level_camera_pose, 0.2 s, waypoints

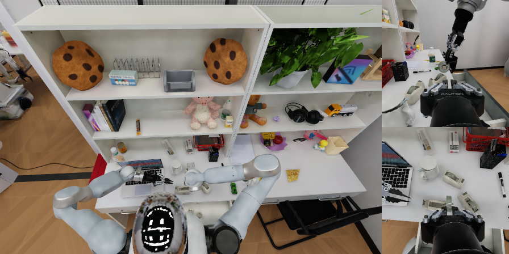R 17 1113 482, -4 94 33, 99 -1 15, 15. L -110 1127 489, 96 26 -8, -9 0 -100, 11. Camera 1288, 1 75 66, 100 -2 0
R504778370496594533599499515015 L472782372596526492491500400011

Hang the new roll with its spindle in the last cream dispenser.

R504780371492595531594497535000 L466782373596526492492500400010
